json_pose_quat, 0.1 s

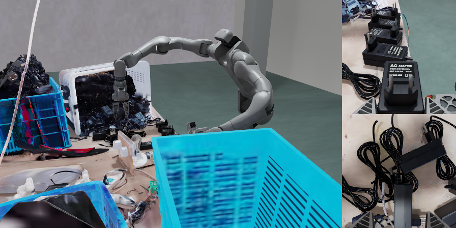R 631 -204 130, 4 4 -100, 99 -11 3, 61. L 322 124 45, -7 -87 -50, -100 8 0, 55. Camera 976 1688 843, -32 -88 -34, -94 34 0
{"right": {"position": [0.631, -0.204, 0.130], "rotation": [0.004, -0.744, -0.668, -0.027], "gripper": 0.061}, "left": {"position": [0.322, 0.124, 0.045], "rotation": [0.368, 0.588, -0.635, 0.340], "gripper": 0.055}}

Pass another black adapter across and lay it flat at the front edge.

{"right": {"position": [0.633, -0.210, 0.127], "rotation": [0.000, -0.746, -0.666, -0.019], "gripper": 0.063}, "left": {"position": [0.321, 0.125, 0.040], "rotation": [0.369, 0.588, -0.635, 0.339], "gripper": 0.014}}
